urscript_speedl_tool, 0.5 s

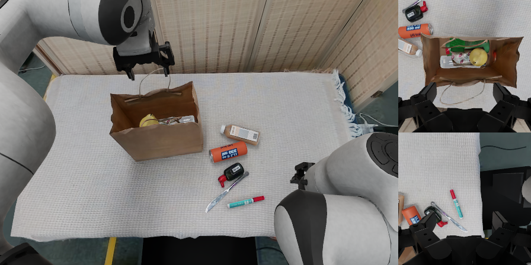R 241 591 94, 0 100 -1, -9 -1 -100, 85. L -141 495 415, 0 100 0, -99 0 -15, 84. Camera 908, -1 90 43, 100 1 0

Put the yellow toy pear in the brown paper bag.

speedl(in_tool([0.000, 0.000, 0.000, 0.00, 0.00, 0.00]), a=5) # right
rq_move(0) # right
speedl(in_tool([0.002, 0.000, -0.001, 0.00, 0.01, 0.00]), a=5) # left
rq_move(0) # left
